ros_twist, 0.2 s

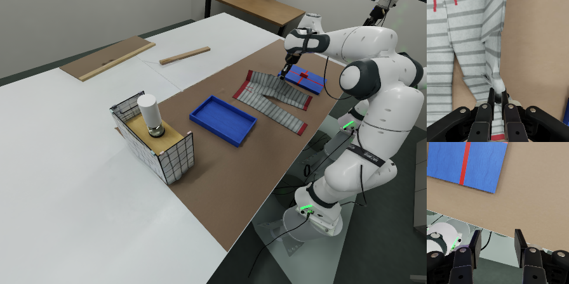R 311 -571 328, 0 0 -100, 34 -94 0, 40. L 526 -82 130, 2 -8 -100, 9 -99 8, 12. Camera 264 981 717, 32 -49 -81, -74 -66 11

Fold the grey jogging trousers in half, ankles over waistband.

right_twist: {linear: {x: 0.000, y: 0.000, z: 0.000}, angular: {x: 0.00, y: 0.00, z: 0.00}}
right_gripper: {position: 0.040}
left_twist: {linear: {x: -0.010, y: 0.120, z: 0.039}, angular: {x: -0.31, y: -0.02, z: -0.02}}
left_gripper: {position: 0.000}
